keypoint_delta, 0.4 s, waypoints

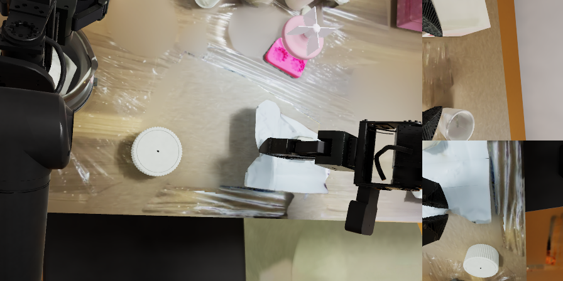R 328 780 58, -55 83 8, -82 -56 12, 9. L -31 684 322, 12 59 80, 99 -1 -14, 95. Camera 851, 28 96 9, 96 -28 0

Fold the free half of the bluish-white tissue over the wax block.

R498499500492494502507504499
